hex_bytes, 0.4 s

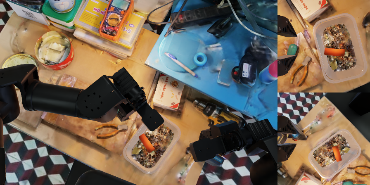R 208 891 63, -17 98 -4, -29 -1 96, 22. L -23 946 176, 1 100 1, -79 1 -62, 43. Camera 1108, 0 97 25, 100 0 0

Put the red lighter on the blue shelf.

60970A7587F881B822C9F98971783E7F080E842996
